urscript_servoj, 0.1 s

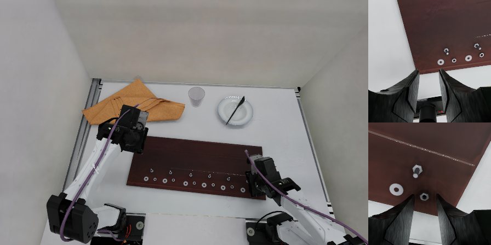R joints 21 54 24 -34 3 5, 168 -244 27, 40 11 -91, 27 -96 0, 31. L joints -13 75 68 -59 -1 -3, 264 243 166, 40 -8 -92, -17 -98 1, 32. Camera -102 37 995, 51 3 -86, 5 -100 0
servoj([0.3645, 0.9486, 0.4167, -0.6021, 0.0448, 0.0816]) # right
rq_move(171) # right
servoj([-0.2234, 1.3037, 1.1818, -1.0215, -0.0100, -0.0494]) # left
rq_move(169) # left

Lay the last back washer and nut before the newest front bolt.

servoj([0.2947, 0.9332, 0.5857, -0.7813, 0.0123, 0.0126]) # right
rq_move(168) # right
rq_move(168) # left
